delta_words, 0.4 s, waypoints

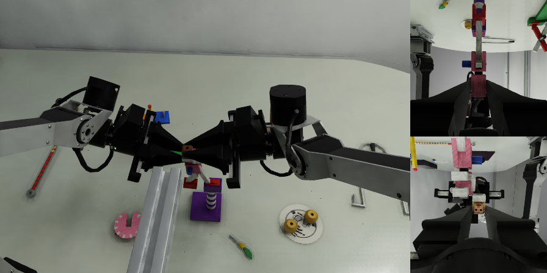R -27 461 380, -98 20 6, -6 1 -100, 19. L -44 501 402, 94 32 -7, 7 1 100, 21. Camera 708, 0 75 67, 100 0 0

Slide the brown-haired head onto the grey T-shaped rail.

R right 1 down 1 away 2 tipaway 0 close 19 L close 21
